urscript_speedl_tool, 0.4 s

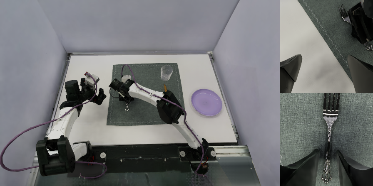R -76 927 509, -1 87 49, 100 -1 5, 32. L -236 809 480, 48 48 74, 84 0 -54, 91. Camera 953, 1 86 51, 100 -1 0

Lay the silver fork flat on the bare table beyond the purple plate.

speedl(in_tool([-0.011, 0.000, 0.020, -0.01, -0.01, 0.00]), a=5) # right
rq_move(167) # right
speedl(in_tool([0.001, 0.000, 0.000, 0.00, 0.00, 0.01]), a=5) # left
rq_move(0) # left
